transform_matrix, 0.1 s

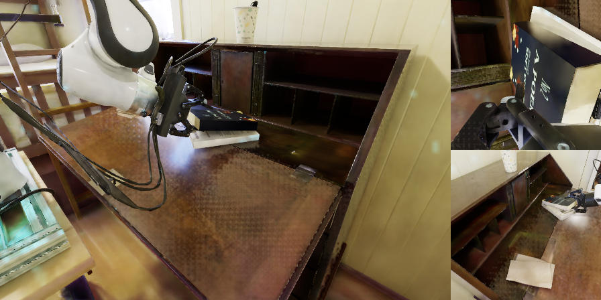R 476 -208 70, 86 -18 -47, -47 8 -88, 61. Camera 71 -657 292, 65 59 -48, 67 -74 -1
matrix: -0.198 -0.468 0.861 0.476 -0.980 0.076 -0.184 -0.208 0.021 -0.880 -0.474 0.070; gripper: 0.061

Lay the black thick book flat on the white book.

matrix: -0.206 -0.499 0.842 0.447 -0.979 0.104 -0.177 -0.198 0.001 -0.860 -0.510 0.071; gripper: 0.060
